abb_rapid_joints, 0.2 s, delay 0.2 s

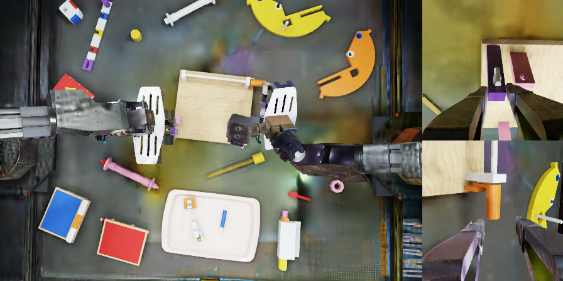R joints 1 5 38 -63 51 43, 137 -116 79, 67 23 -70, 72 -1 69, 26. L joints 10 3 32 -4 40 -167, 49 88 71, -1 -26 -97, 100 -2 0, 15. Camera -6 -4 846, 4 1 -100, 1 -100 -1
T_ROB_R: MoveAbsJ [1.5,5.3,38.1,-62.9,50.9,43.1], vmax, fine, tool0;
T_ROB_R: g_MoveTo 25.9;
T_ROB_L: MoveAbsJ [9.8,3.1,31.7,-3.9,39.5,-167.3], vmax, fine, tool0;
T_ROB_L: g_MoveTo 14.8;

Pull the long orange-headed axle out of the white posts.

T_ROB_R: MoveAbsJ [1.3,9.5,36.4,-63.5,52.3,47.8], vmax, fine, tool0;
T_ROB_R: g_MoveTo 26.4;
T_ROB_L: MoveAbsJ [9.7,3.1,31.7,-3.9,39.6,-167.3], vmax, fine, tool0;
T_ROB_L: g_MoveTo 0.0;
